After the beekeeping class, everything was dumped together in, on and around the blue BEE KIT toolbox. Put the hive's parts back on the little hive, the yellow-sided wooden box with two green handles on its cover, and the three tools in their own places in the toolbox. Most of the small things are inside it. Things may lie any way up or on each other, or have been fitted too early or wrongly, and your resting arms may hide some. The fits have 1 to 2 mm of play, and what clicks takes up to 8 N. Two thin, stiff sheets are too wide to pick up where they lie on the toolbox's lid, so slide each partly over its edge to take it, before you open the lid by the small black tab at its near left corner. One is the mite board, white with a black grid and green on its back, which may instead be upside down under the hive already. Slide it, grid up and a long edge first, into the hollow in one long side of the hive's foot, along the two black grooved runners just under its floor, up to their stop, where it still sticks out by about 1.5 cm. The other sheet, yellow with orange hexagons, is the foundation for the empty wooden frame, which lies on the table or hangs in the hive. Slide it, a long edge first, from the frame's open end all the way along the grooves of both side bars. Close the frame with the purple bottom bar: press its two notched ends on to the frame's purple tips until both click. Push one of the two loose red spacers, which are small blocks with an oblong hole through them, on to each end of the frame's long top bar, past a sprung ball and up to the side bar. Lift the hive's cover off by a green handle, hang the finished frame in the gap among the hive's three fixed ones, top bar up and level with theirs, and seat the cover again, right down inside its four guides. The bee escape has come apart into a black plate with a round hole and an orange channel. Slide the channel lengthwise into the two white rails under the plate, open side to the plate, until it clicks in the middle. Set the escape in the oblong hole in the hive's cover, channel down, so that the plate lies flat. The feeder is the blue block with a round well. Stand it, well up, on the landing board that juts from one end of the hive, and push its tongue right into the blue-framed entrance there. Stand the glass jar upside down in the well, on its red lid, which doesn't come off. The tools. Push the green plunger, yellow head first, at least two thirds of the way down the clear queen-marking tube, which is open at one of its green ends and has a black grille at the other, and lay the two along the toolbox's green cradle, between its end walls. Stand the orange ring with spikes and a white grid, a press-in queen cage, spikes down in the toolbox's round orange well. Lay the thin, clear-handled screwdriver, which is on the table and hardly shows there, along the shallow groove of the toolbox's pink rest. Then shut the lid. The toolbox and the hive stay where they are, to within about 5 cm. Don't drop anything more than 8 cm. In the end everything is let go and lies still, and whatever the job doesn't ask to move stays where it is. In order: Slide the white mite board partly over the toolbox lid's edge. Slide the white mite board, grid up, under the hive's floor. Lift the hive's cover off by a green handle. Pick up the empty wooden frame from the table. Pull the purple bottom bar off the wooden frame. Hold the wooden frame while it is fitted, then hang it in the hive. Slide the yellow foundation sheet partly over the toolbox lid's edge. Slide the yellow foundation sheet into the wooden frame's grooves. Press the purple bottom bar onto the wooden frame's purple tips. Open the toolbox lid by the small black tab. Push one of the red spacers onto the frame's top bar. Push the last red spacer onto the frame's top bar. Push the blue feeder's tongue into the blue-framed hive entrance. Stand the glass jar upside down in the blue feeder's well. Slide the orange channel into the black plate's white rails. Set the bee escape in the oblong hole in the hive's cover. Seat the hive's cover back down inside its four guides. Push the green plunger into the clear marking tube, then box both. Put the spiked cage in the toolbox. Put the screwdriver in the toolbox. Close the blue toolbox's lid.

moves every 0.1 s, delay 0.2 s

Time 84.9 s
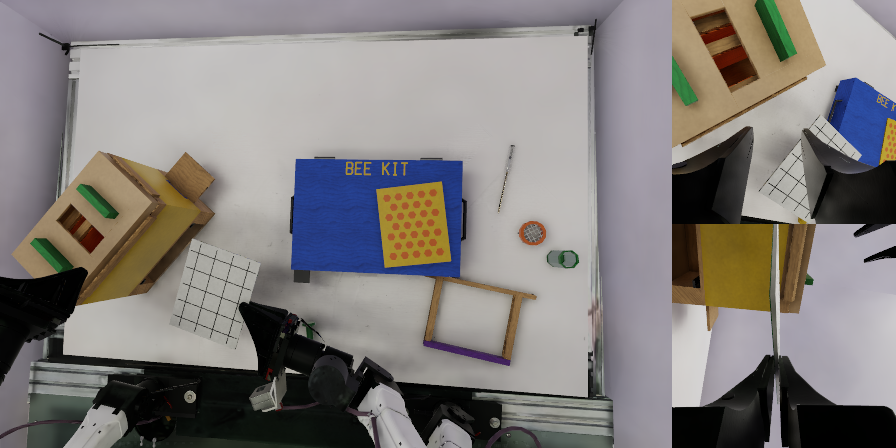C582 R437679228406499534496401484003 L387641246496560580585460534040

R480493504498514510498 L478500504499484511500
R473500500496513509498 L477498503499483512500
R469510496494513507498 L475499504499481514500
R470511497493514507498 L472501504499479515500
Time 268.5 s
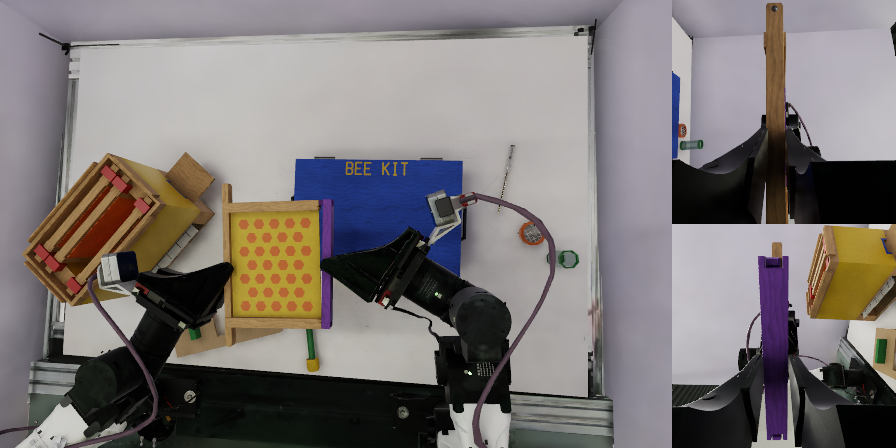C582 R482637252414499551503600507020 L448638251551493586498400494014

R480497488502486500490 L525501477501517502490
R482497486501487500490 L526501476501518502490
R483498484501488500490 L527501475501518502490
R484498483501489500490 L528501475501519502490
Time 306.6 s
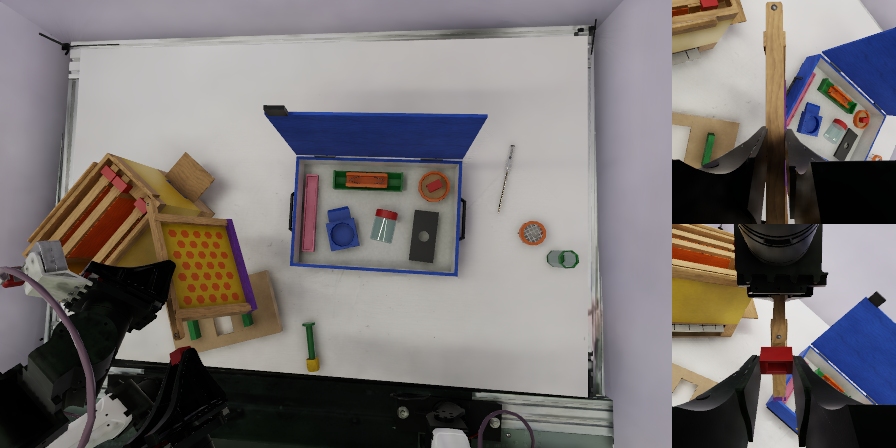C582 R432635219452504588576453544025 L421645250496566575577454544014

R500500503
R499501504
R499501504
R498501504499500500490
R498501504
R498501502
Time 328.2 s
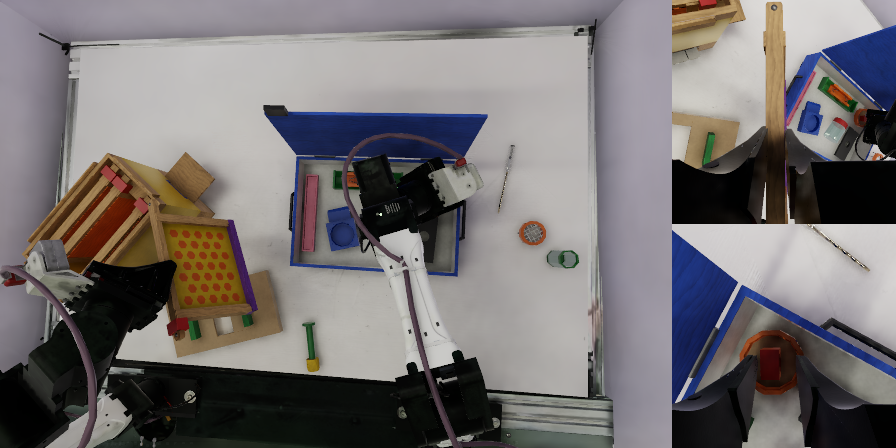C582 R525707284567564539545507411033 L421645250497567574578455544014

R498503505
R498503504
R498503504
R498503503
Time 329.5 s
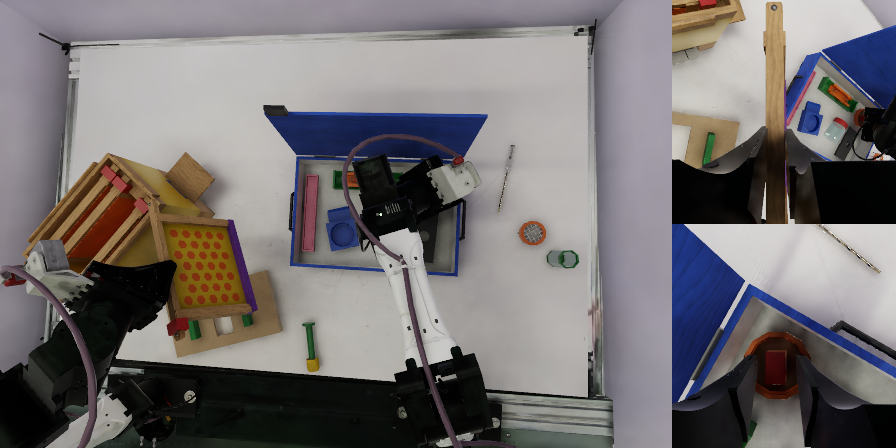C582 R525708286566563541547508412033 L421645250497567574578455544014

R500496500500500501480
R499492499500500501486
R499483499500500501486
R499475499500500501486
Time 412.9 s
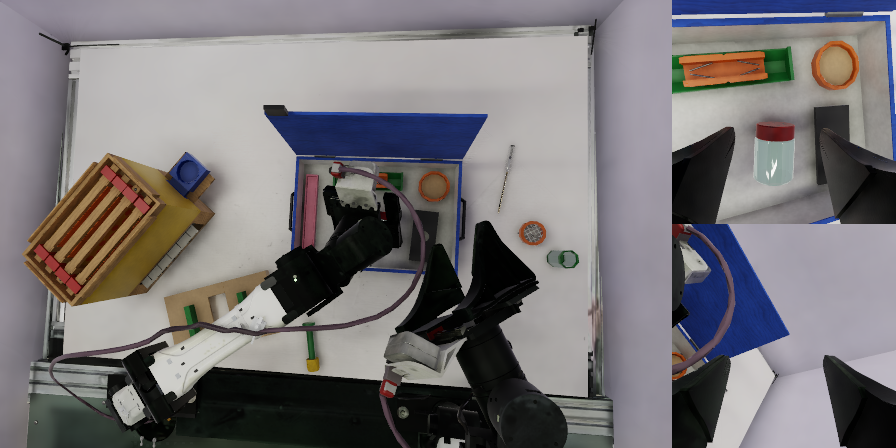C582 R520630258456507590549418530080 L497694274529568568595475484070

L511520496498505500500
L511520496498505500500
L511518496498505500500
L511518496498505500500
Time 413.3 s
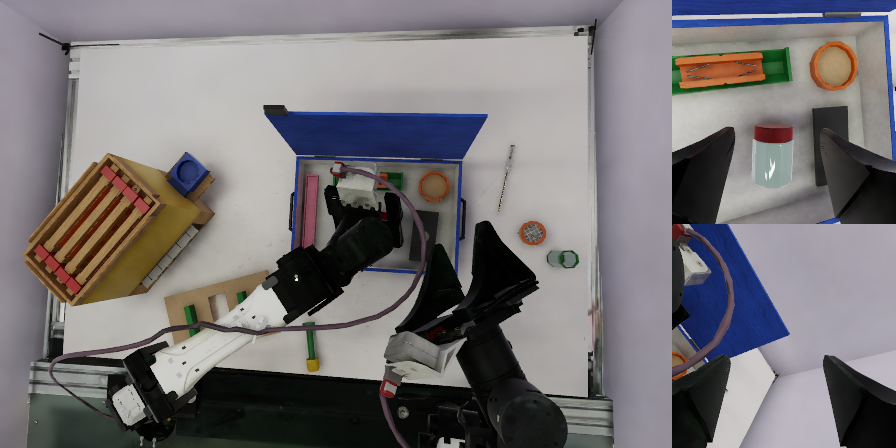C582 R520630258456507590549418531080 L497694274530567568595475484070

L509517496498505500500
L506512496499504500500
L503504498
L502498500
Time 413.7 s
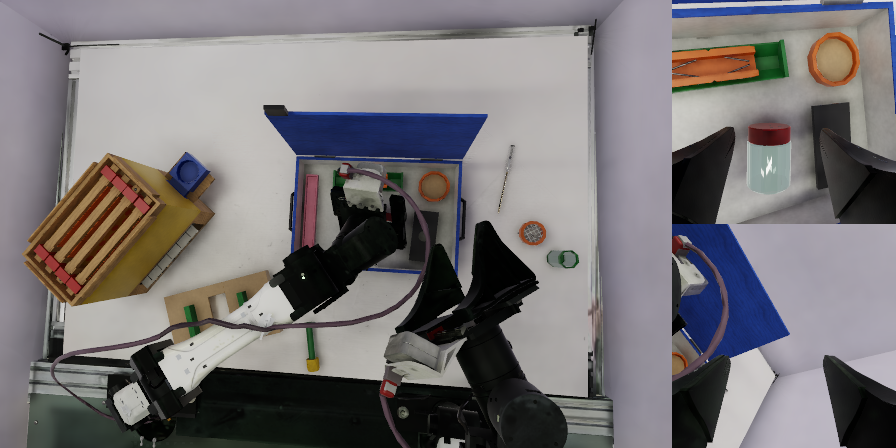C582 R520630258456507590549418531080 L499699273531569565595475481070

L501494501
L500495501
L499496501
L499496501
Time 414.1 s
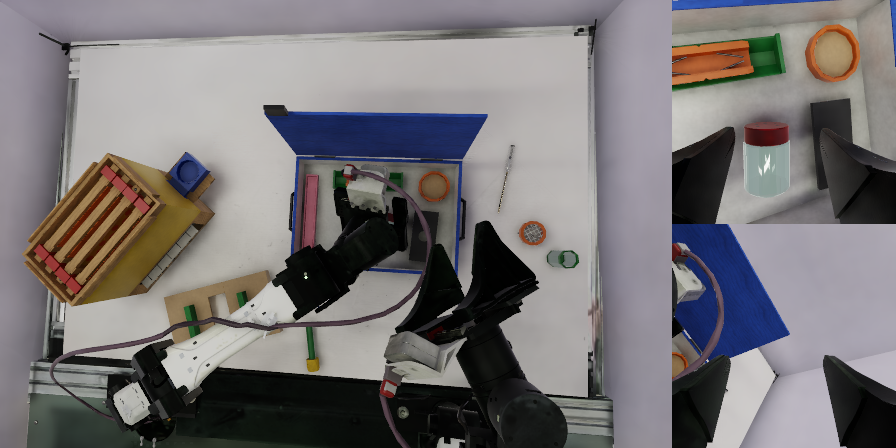C582 R520630258456507590549418531080 L500700273533569565594475479070

L499496500
L499496501
L499496500
L499496500
L499496501
L499500500
L498503499
L498508498
L498511498
L500508499500500499500
L502504500
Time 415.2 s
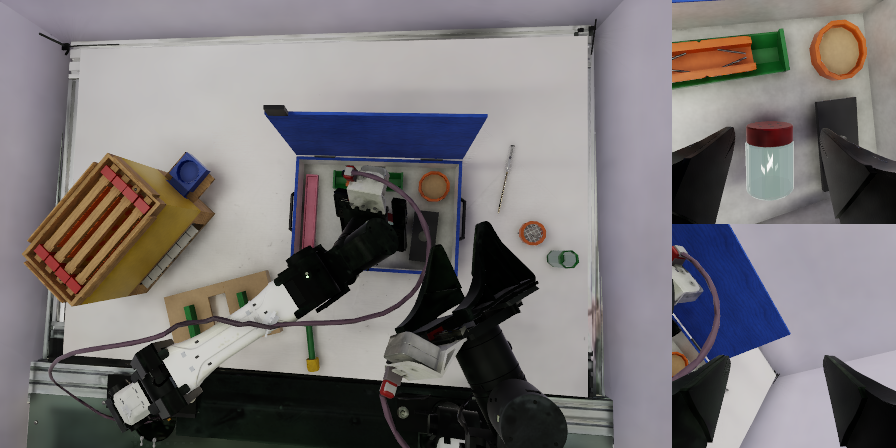C582 R520630258456508590549418531080 L499703273532570564595476479070

L503502500501501497500
L502505499
L501506499
L503503500
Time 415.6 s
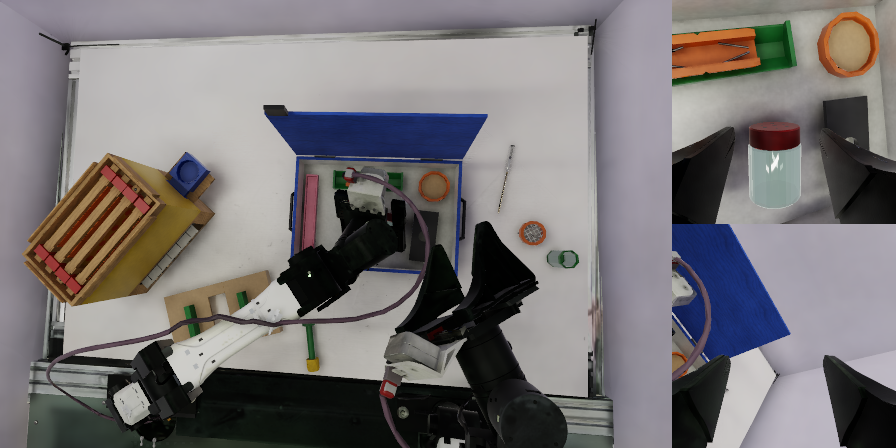C582 R520630258456508590549418531080 L499706272532570564595476479070

L503500500
L503498500
L502498500
L501498499
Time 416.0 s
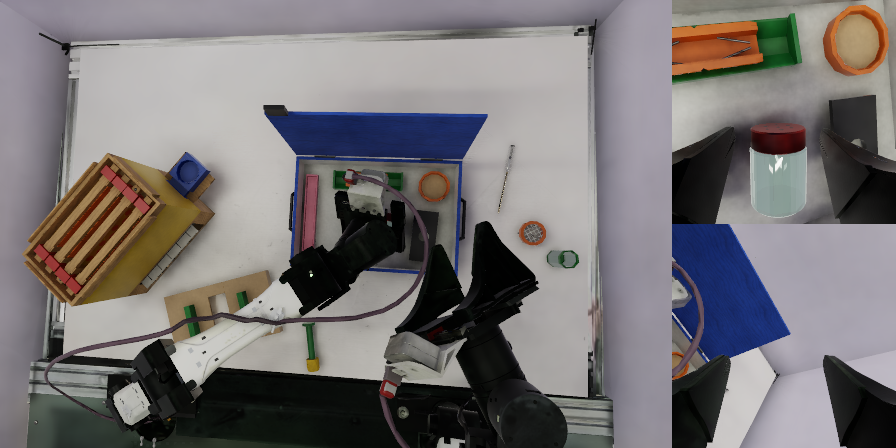C582 R520630258456508590549418531080 L499708272532570564595475479070

L501498499
L501498499
L501497499
L501496500
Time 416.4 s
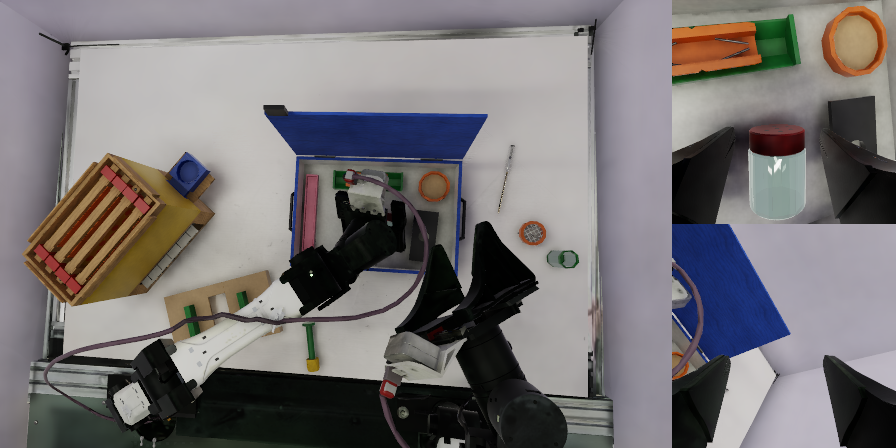C582 R520630258456508590549418531080 L499709272533569564594475479070

L500496500
L500496500
L500496500
L500495501
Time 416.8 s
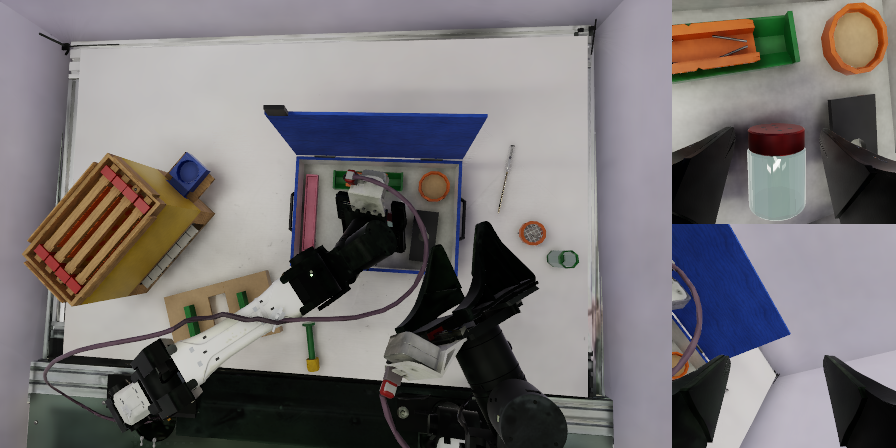C582 R520630258456508590549418531080 L500709272533570564594474479070

L500495501
L500496501
L500498500
hold
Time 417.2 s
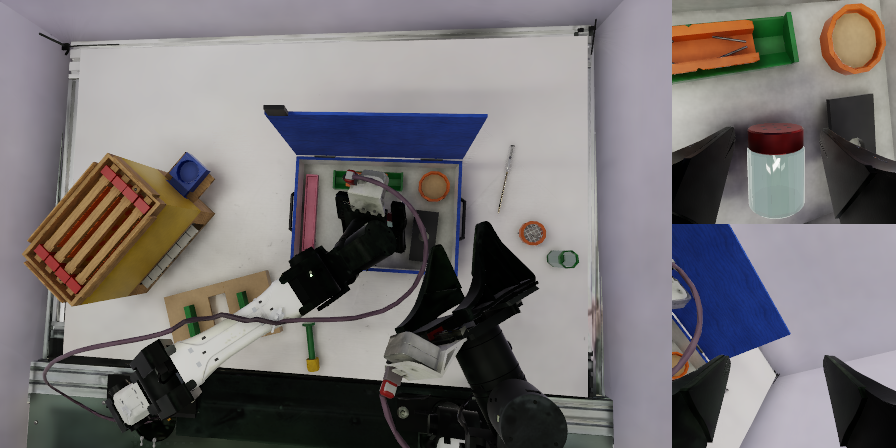C582 R520630258456508590549418531080 L500708272534569564594474478070

hold
hold
L500500500500499501460
L499500500500499501460
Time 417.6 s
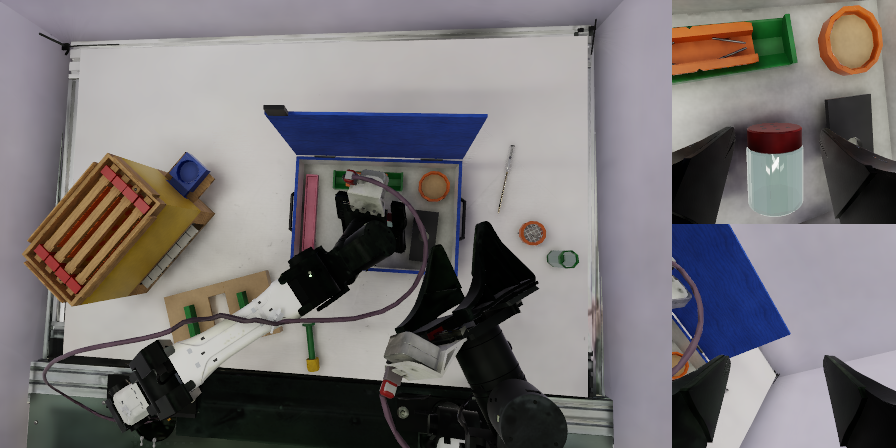C582 R520630258456508590549418531080 L500708272534569564594474478070

L500496500500499501460
L500493501501499500460
L500485500501499500460
L500478501501499500460
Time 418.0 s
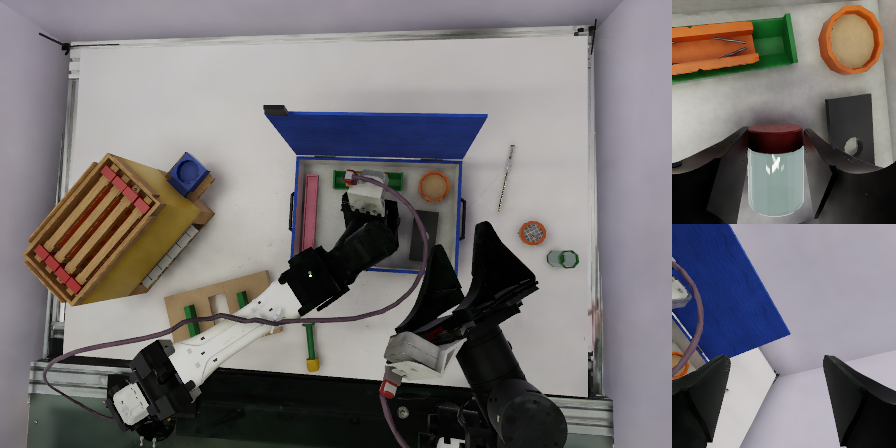C582 R520630258456508590549418531080 L500708272534569564594474478043

L500467501
L501457501
L500465501
L499477500
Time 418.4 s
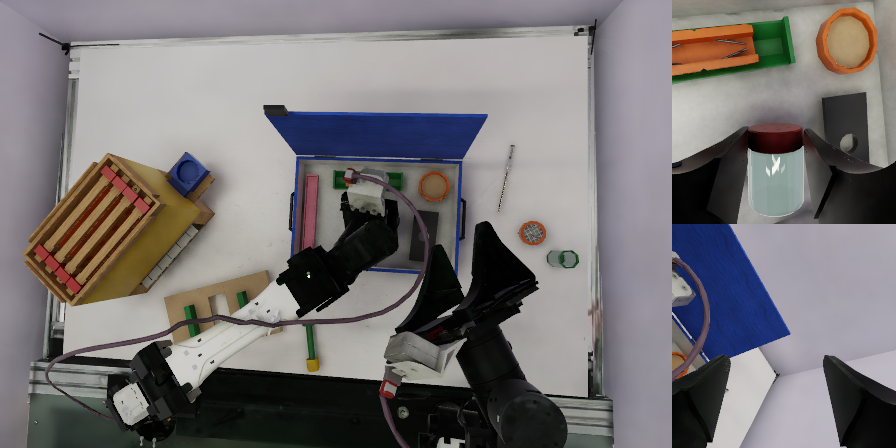C582 R520630258456508590549418531080 L500704272533570564594475478043

L497490499
L497497499
L499497500
L500496501
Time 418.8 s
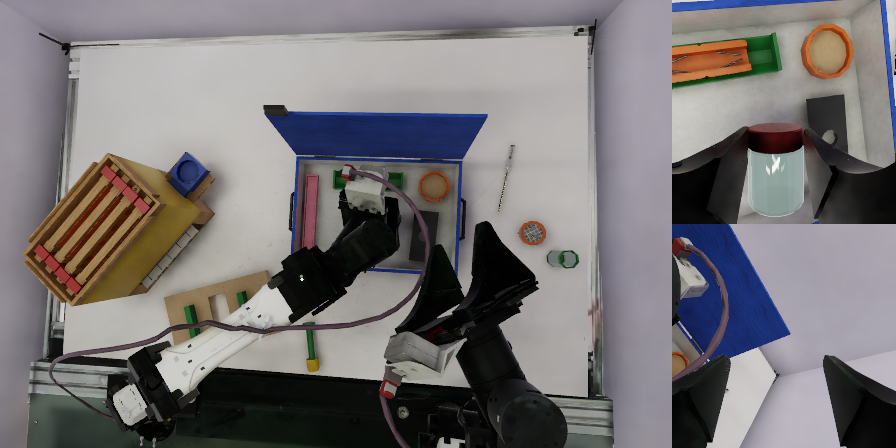C582 R520630258456508590549418531080 L500698272534569564594474478043

L500495501
L501495502
L501497501
L500499501
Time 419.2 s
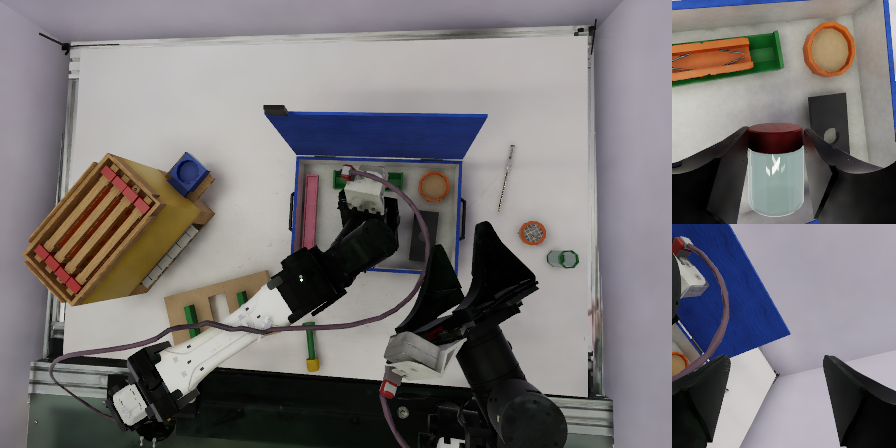C582 R520630258456508590549418531080 L499697272533569564594475478043

hold
hold
hold
hold
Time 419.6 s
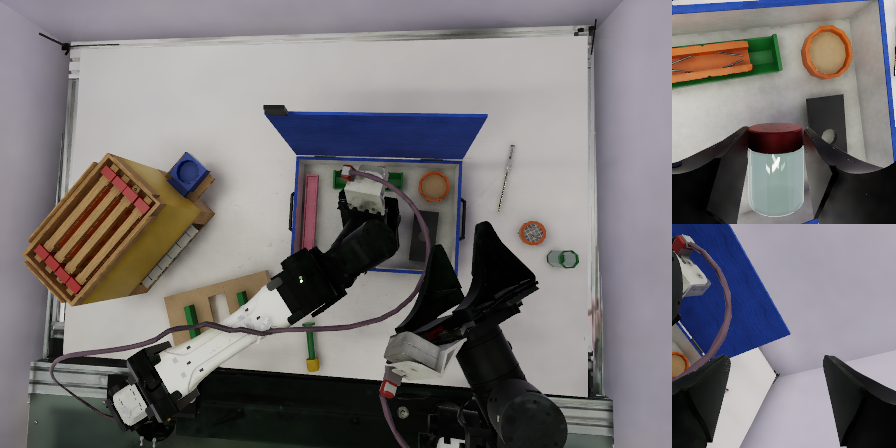C582 R520630258456508590549418531080 L500696272533569565594475479043

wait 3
R499500497 L499497498498500498490
R498500494501499500500 L498493497497500495490
R496500489501498500500 L496483492494501491490
R494500485502497500500 L495475488491501487490
R492499480502496500500 L496462484488502482490
R489501477501495499500 L494456484485501478490
R486502472501493499500 L491456482483502477490
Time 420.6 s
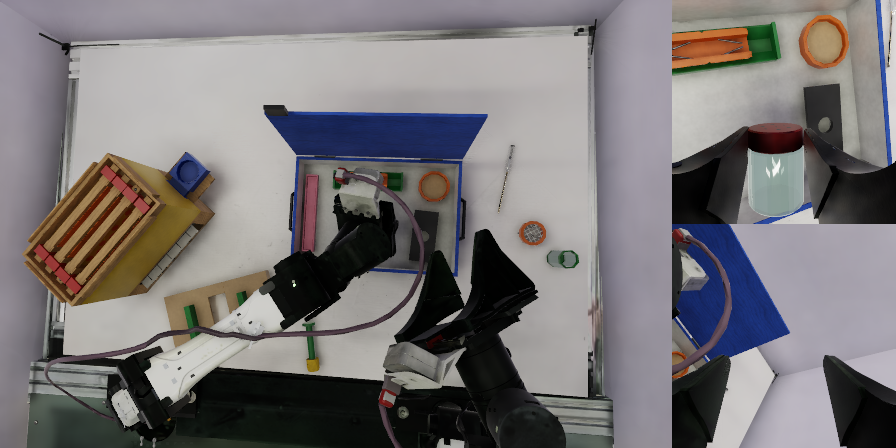C582 R520629255456506590549418529080 L499693269537570561593469480043

R483503469501492499500 L490459478481502477490
R486506477500493499500 L494474481484503483490
R484506474500493499500 L496475479483504482490
R483506471500492498500 L496475477482504482490
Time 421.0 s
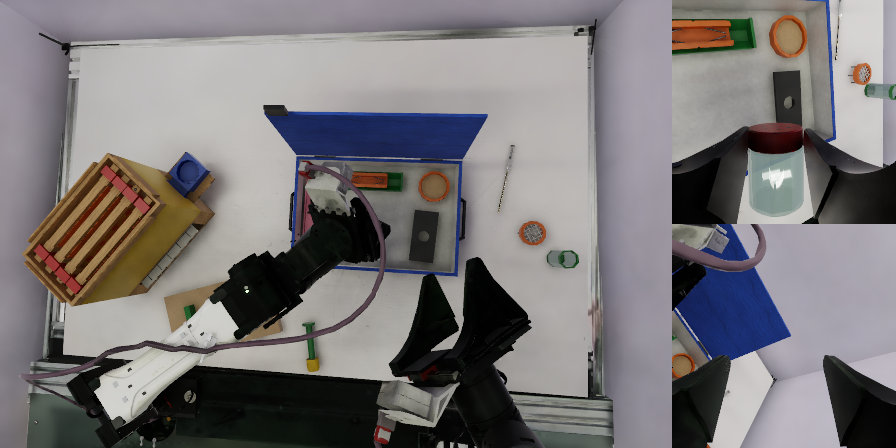C582 R517628247453502588547416528080 L495678266550568554585449485043

R485508477499493498500 L496484480484504486490
R485507472499493498500 L495474481484503483490
R483507469500492498500 L495467479484504481490
R486508475499493498500 L496476481486504484490
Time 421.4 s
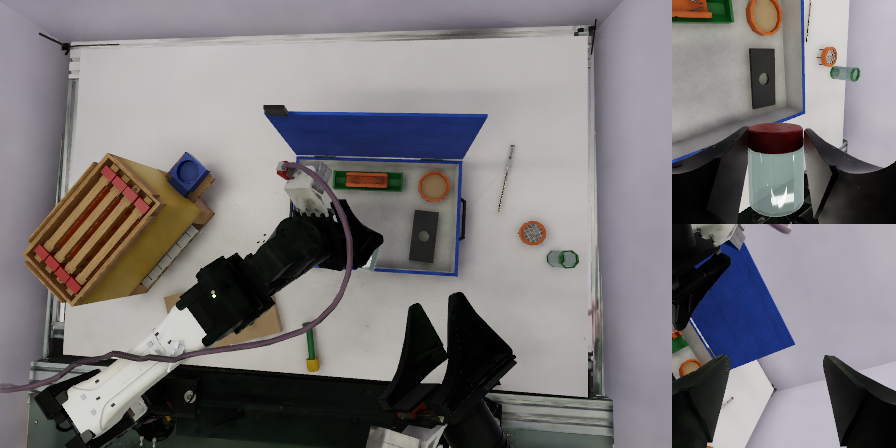C582 R513627238448500585546415527080 L493671261559566546577437491043

R485507472500493498500 L496469481485504482490
R485507472500494497500 L496465481484504479490
R487508477500495497500 L498474483486504483490
R487505480501495497500 L496469482485504481490
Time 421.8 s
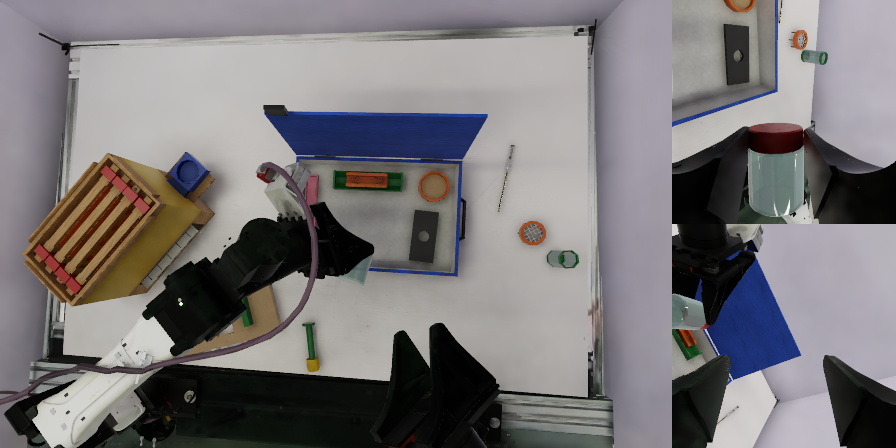C582 R507627229440498580542414529080 L491661257569562538567426500043

R489506487502497497500 L497463481485504479490
R492507494501499497500 L498472483487504483490
R486505495503496497500 L497466482486505481490
R487501502505497497500 L497462481485505479490
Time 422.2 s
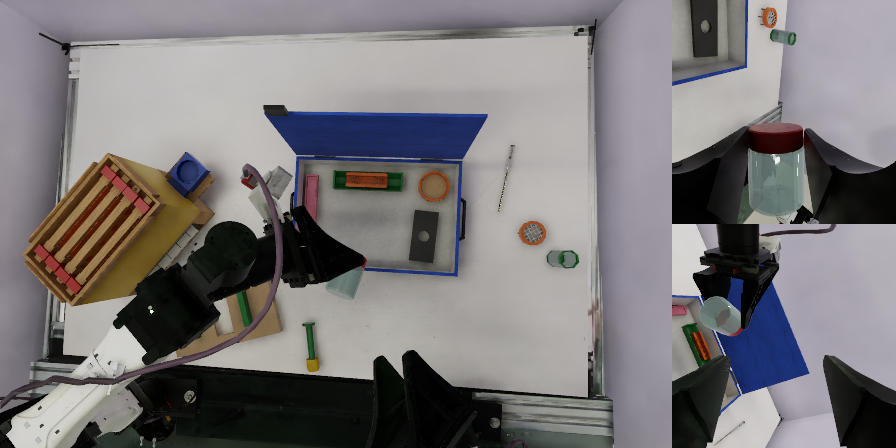C582 R501627222433496574539413531080 L489654253577556532556418509043

R489500505504498497500 L497472484487505483490
R483495506506495498500 L496470484487505483490
R483492509507496499500 L497470485488505483490
R480493509508494499500 L497473485488505484490
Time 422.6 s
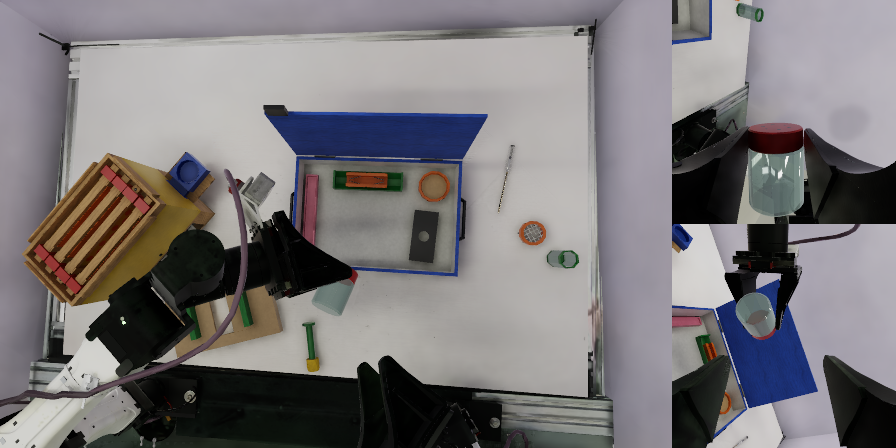C582 R495629219426498567533412534080 L486643248585546526542411520043

R482494508507495499500 L497478488490505486490
R484492507507495499500 L500485492493505490490
R484490506507494500500 L501492495495505493490
R484491506507493500500 L502498498497504496490
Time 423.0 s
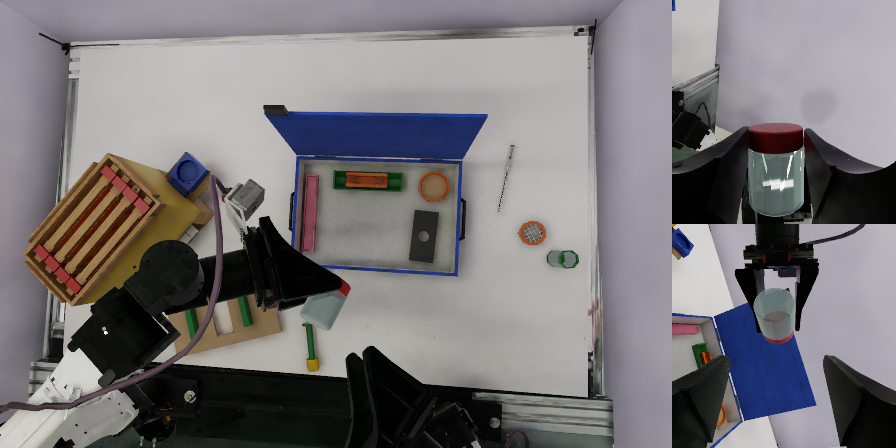C582 R491630221424497565531411533080 L485636245590538522532409527043

R485493505506493500500 L501501498497504497490
R486493504506494499500 L501502499498504498490
R488492504506495499500 L500502499498504498490
R488493504506495499500 L500502499498503498490
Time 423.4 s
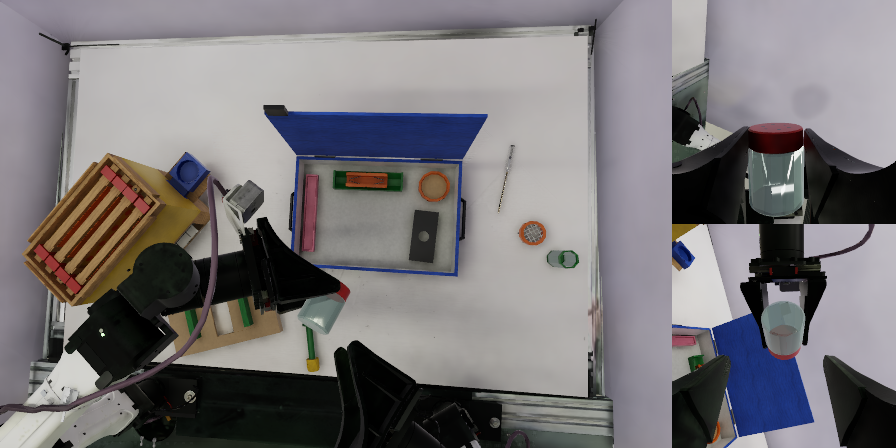C582 R487629223420495560529409531080 L485634244592535520528409529043

R490494504505496500500 L501503500499503499490
R492494503504496500500 L502504500
R495495502504497500500 L502502500
R496495502503498500500 L502503501
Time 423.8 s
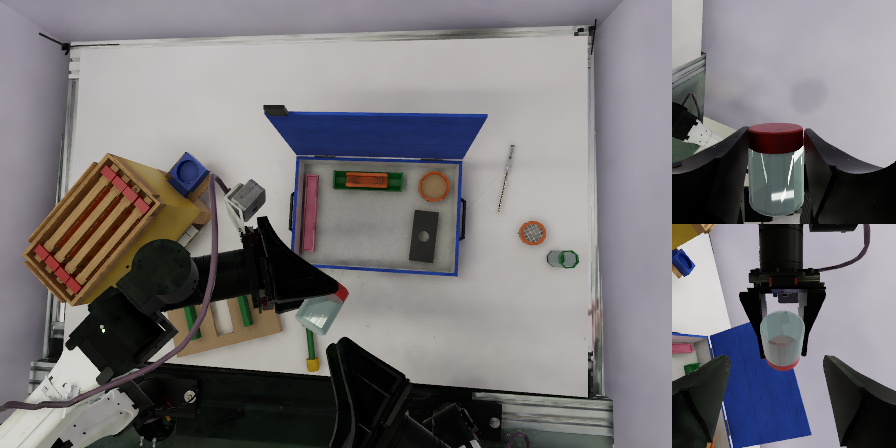C582 R484628224418495557527409530080 L485634244593533518527408530043

R497495501503499500500 L501504502
R497496501 L501504503
R498497502 L501504503
R499498502 L501503502
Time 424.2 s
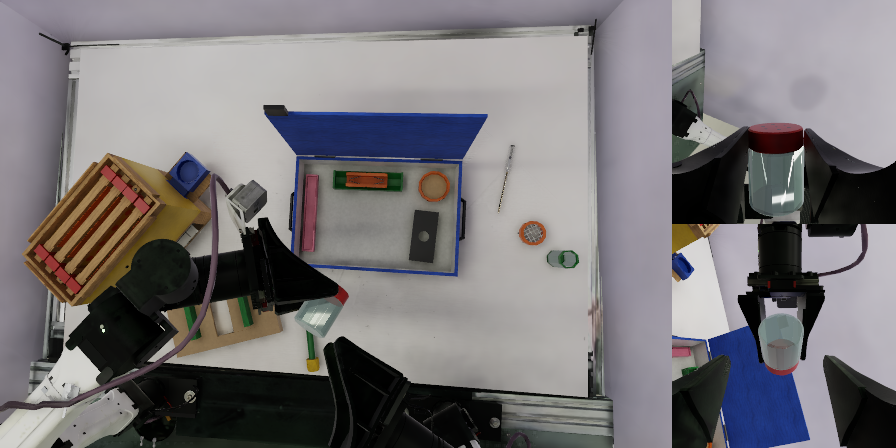C582 R484627224417494555527408529080 L485633243593533516527408529043

L501502502
hold
hold
hold
